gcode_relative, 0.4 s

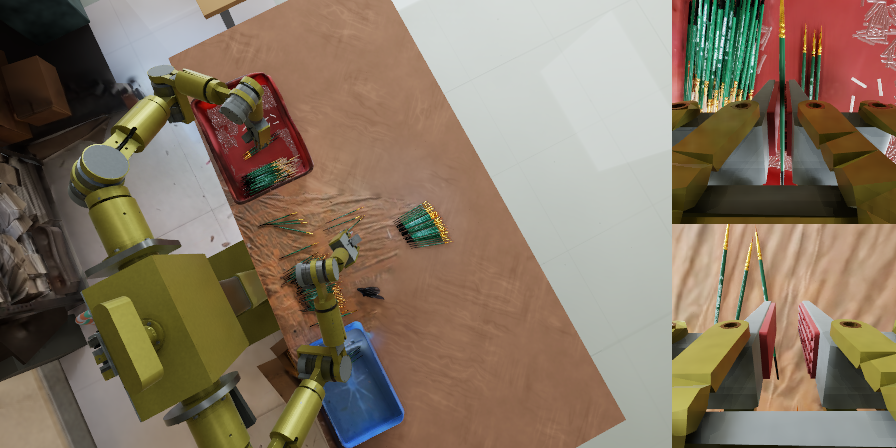R 499 -7 64, 30 17 -94, 12 -98 -14, 16. L 358 429 114, -20 -3 -98, -15 99 0, 4. Camera 426 -26 1287, 4 7 -100, 89 -46 0

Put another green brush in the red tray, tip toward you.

T1 G91 G1 X10.2 Y15.3 Z-3.2 A-3.0 B-2.7 C4.9 S17.8
T2 G91 G1 X-4.6 Y7.9 Z-10.1 A0.1 B0.2 C-1.8 S0.0
